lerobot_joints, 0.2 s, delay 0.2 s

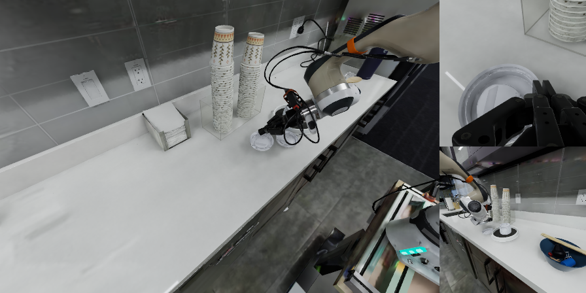R joints -11 14 12 -134 105 143 48, 589 108 68, 54 64 -55, 68 -72 -16, 5. Camera 271 601 579, 52 -43 -74, -63 -77 0
{"j1.pos": -10.8, "j2.pos": 13.6, "j3.pos": 11.5, "j4.pos": -133.9, "j5.pos": 104.5, "j6.pos": 142.8, "j7.pos": 47.8, "grip.pos": 5}

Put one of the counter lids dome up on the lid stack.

{"j1.pos": -14.2, "j2.pos": 7.1, "j3.pos": 8.7, "j4.pos": -138.0, "j5.pos": 97.8, "j6.pos": 138.0, "j7.pos": 55.4, "grip.pos": 0}
